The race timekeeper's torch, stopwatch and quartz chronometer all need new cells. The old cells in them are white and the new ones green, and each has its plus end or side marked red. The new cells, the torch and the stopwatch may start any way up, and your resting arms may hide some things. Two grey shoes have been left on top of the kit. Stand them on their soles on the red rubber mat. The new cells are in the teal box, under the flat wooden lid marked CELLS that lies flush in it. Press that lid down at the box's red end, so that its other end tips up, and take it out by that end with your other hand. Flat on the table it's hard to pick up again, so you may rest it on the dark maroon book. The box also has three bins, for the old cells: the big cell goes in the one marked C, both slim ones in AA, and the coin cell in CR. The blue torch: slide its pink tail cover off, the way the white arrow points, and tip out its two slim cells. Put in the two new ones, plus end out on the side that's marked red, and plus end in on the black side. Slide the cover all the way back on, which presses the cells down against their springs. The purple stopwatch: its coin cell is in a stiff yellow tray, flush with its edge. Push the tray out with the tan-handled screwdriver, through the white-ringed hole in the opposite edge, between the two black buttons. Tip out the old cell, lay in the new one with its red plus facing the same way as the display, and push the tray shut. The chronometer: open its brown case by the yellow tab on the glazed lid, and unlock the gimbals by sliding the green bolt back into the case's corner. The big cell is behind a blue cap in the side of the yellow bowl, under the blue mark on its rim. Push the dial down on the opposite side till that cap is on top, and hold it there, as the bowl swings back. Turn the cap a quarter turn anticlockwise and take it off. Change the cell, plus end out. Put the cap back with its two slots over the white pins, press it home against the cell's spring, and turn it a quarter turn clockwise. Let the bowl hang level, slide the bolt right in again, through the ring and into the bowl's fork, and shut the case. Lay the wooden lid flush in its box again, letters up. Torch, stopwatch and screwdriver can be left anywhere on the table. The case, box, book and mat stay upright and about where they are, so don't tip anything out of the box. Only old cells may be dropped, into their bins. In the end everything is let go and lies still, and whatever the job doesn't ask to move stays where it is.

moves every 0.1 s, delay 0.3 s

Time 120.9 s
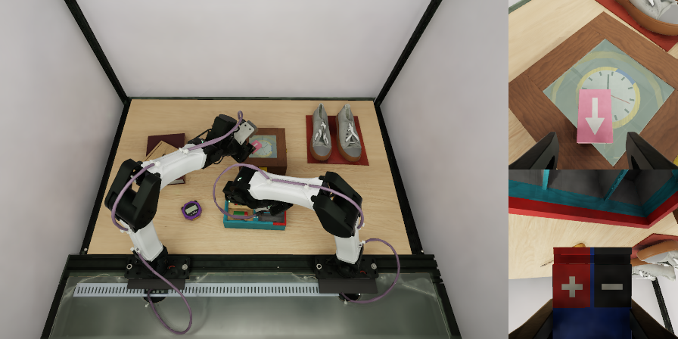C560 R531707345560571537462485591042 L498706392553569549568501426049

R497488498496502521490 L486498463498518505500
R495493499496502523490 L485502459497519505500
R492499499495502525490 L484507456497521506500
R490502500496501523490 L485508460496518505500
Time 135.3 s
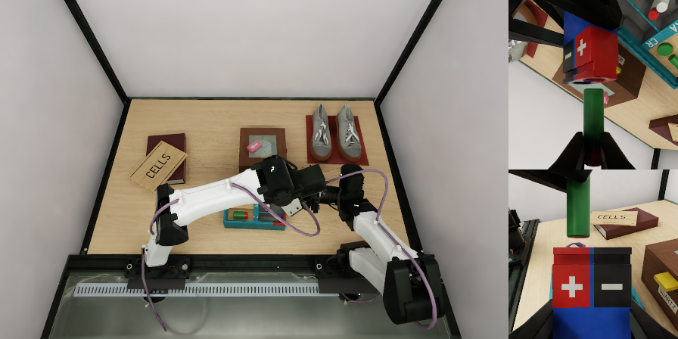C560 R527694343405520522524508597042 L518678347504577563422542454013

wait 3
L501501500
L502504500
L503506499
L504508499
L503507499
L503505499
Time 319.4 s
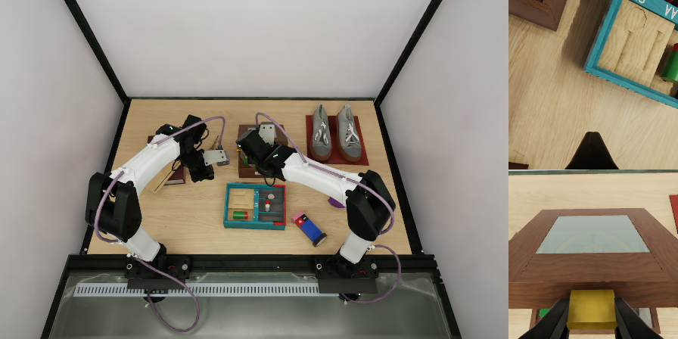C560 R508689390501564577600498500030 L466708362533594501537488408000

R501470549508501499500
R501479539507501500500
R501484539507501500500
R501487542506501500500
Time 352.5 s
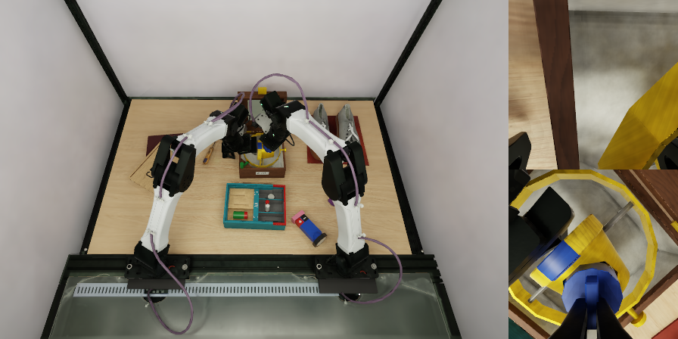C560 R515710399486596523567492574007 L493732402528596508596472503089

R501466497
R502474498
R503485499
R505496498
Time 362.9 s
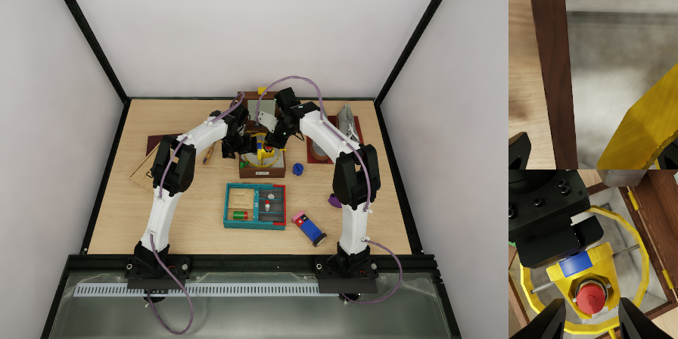C560 R513705400461588527537488592038 L494732402528596508596472503089

R504520497501500497500
R504521497501500497500
R505520497501501496500
R505517499501501496500
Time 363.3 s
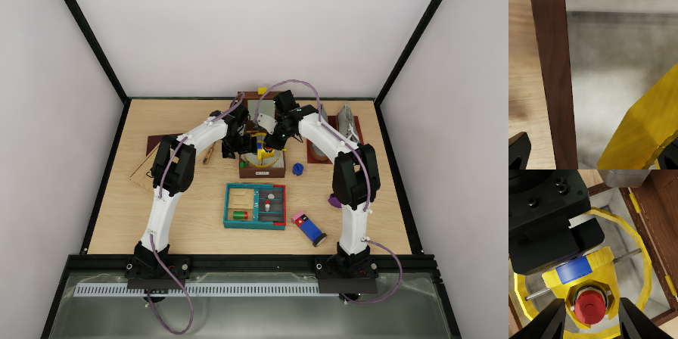C560 R513708400461588528536487592038 L494732402528596508596472503089

R505513499501501497500
R505512498500501497500
R506512496499501497500
R507511496499501496500
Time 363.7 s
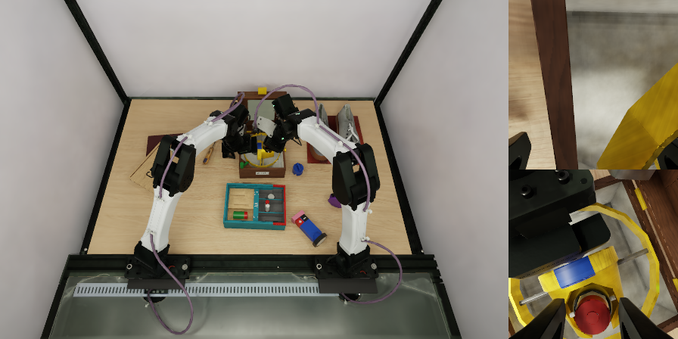C560 R512710401461587530536485592038 L494732402528596508596472503089

R507512495498501496500
R507512495498501496500
R506510495498501497500
R504507497
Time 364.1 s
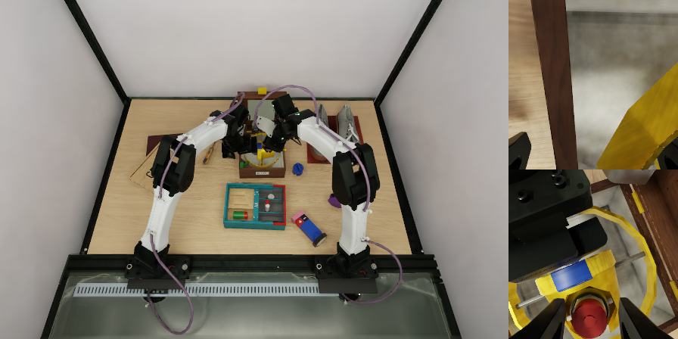C560 R513711401461587530536485592038 L494732402528596508596472503089

R502503499
hold
hold
hold
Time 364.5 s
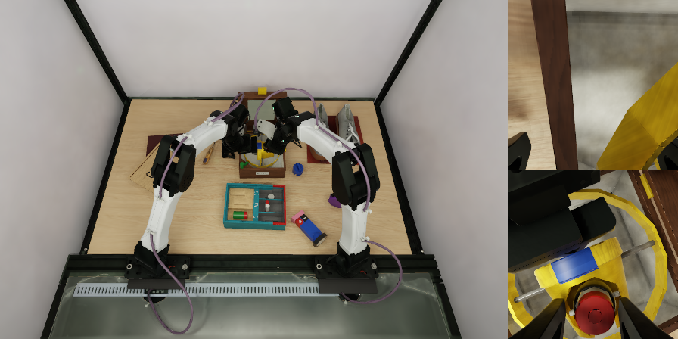C560 R514714400464589529536485592038 L494732402528596508596472503089

R500499500500500500462
R500500500500500500462
R500500500500500500475
R500500500500500500475
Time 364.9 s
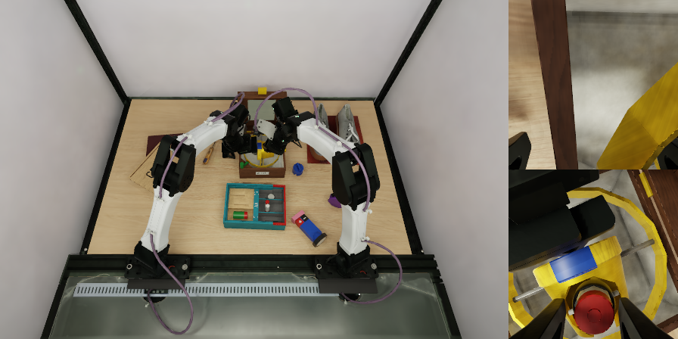C560 R514714400464589529536485592025 L494732402528596508596472503089

R500500500500500500475
R500488498
R500476496
R500464494
R500453493
R500458493
R501466494
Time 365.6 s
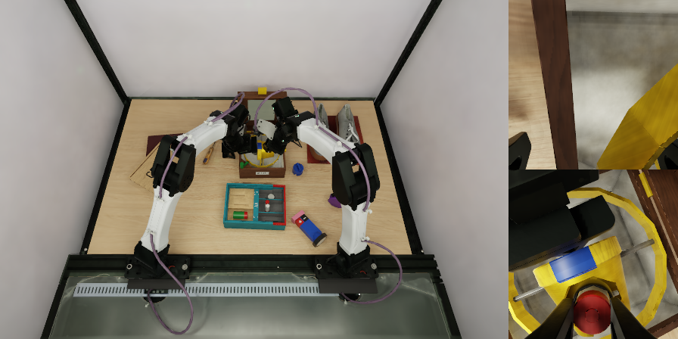C560 R514712400464589528536485592025 L494732402528596508596471503089

R501474495
R501475496
R501475496
R501475496
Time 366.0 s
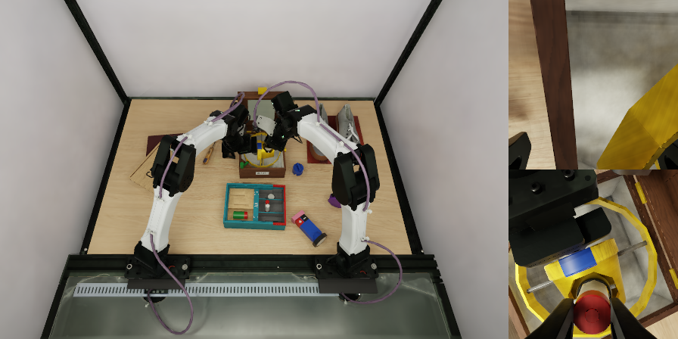C560 R514708399465590527536486592025 L494732402528596508596471503089

R500477496
R500481497
R499490500
R498498503
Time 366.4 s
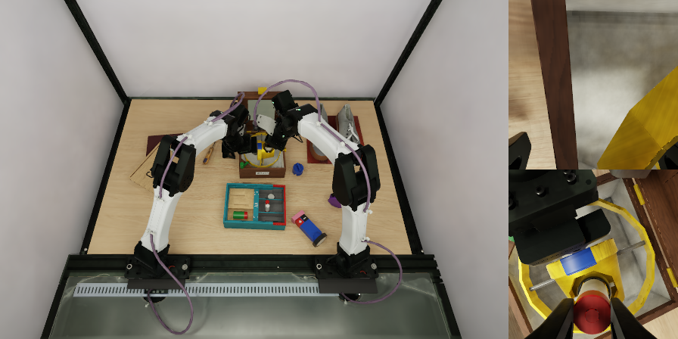C560 R514705398465590527536486592025 L494732402528596508596471503089

R497503504
R498503504
R498503504
R498503504
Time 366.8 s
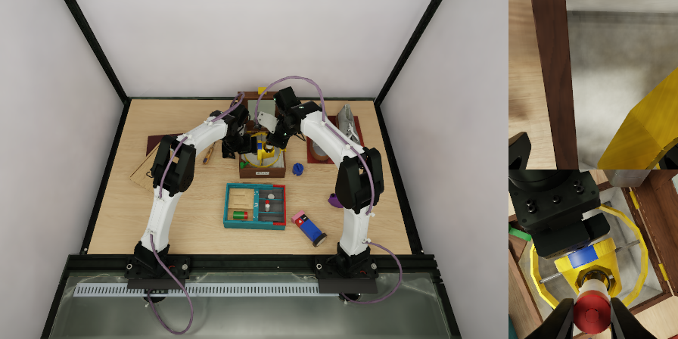C560 R515701397465589528536485592025 L494732402528596508596471503089

R498503504
R498503504
R498503503
R499504502
R499504501
R499505500
R500505500
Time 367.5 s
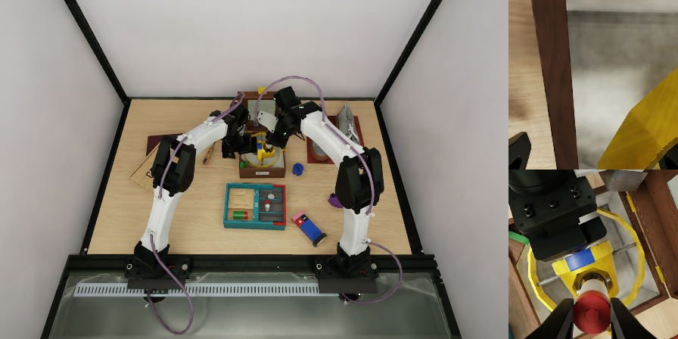C560 R514701398464588530536484592025 L494732402528596508596471503089

R500504500
R500502499
hold
hold
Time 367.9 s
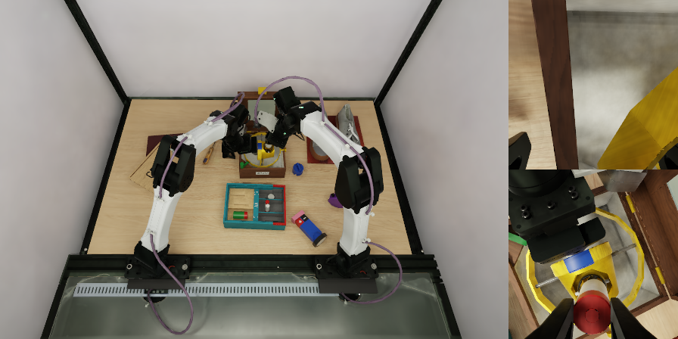C560 R514702398464589529536484592025 L494732402528596508596471503089

hold
R501494485499499503490
R502489471499498506490
R504484458498497509490
R504479461500498508490
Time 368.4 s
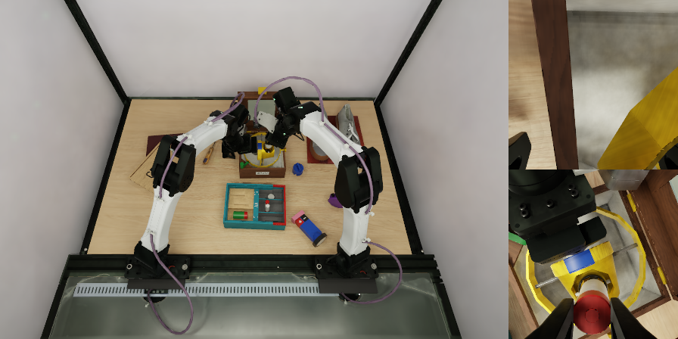C560 R514702398464589529536485592025 L494732402528596508596471503089

R501473462502497511490
R500477460501497511490
R502485452499496512490
R501488460499497509490
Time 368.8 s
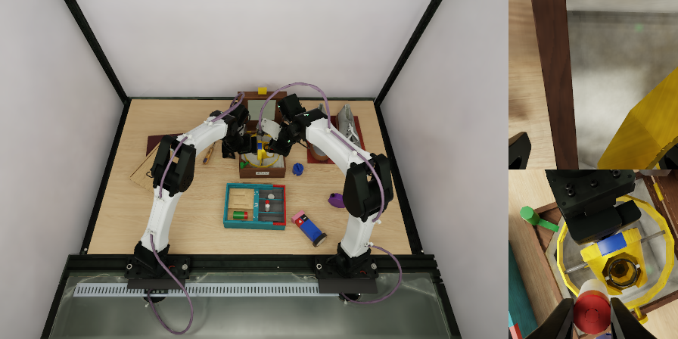C560 R515698387456586526535489593025 L494732402528596508596471503089

R500490460499497510490
R500493459500497511490
R502499451498496512490
R502498460499497510490
